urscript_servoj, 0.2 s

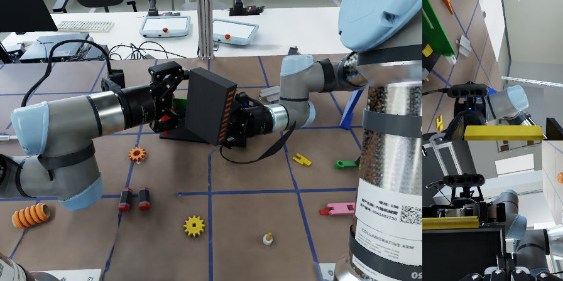R joints 91 -55 101 -19 -27 -109, 357 3 210, -41 88 23, -21 16 -97, 4. L joints -91 -99 -147 43 39 -74, 418 25 272, 57 -78 -25, 18 -17 97, 87. Camera -16 -11 612, 65 0 -76, -2 -100 -2
servoj([1.5820, -0.9524, 1.7713, -0.3329, -0.4682, -1.9057]) # right
rq_move(242) # right
servoj([-1.5885, -1.7283, -2.5621, 0.7469, 0.6825, -1.2974]) # left
rq_move(2) # left

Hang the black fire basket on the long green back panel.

servoj([1.5820, -0.9524, 1.7714, -0.3337, -0.4682, -1.9057]) # right
rq_move(255) # right
servoj([-1.5354, -1.6666, -2.6029, 0.6909, 0.6349, -1.2584]) # left
rq_move(0) # left
